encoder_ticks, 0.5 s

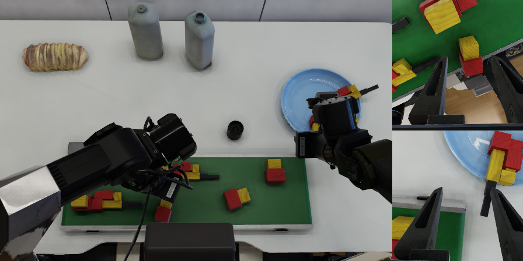R joints 17 90 -48 21 -6 14, 281 -261 80, 48 6 -87, 7 -100 -3, 52. L joints -57 110 -95 68 -8 -34, 158 57 114, -4 -18 -98, -38 -91 18, 49. Camera 1 2 865, 35 -2 -94, 0 -100 2
2236,3075,1502,2289,1980,2202,52,1398,3301,965,2822,1957,1660,49

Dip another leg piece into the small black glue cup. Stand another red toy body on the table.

2216,3059,1495,2318,1926,2268,52,1384,3354,888,2896,1958,1583,50
